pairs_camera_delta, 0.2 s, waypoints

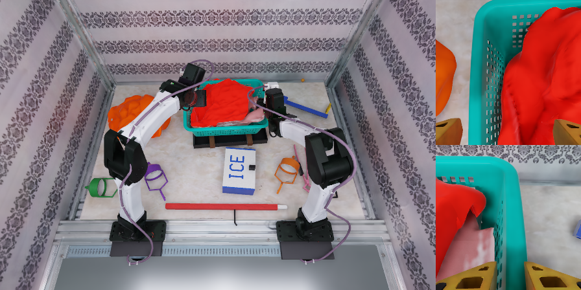R 198 -188 1024, -5 -50 86, 100 -4 4, 16. L -101 -181 947, 1 -14 99, 100 -2 -1, 61. Camera 945, -2 -50 -87

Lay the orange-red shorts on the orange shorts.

R: position x=+0 y=+0 z=+0 rotation rx=+0.1 ry=-0.1 rz=+0.0 grip=-15 | L: position x=+34 y=-10 z=-16 rotation rx=+3.5 ry=+1.0 rz=-2.0 grip=-1
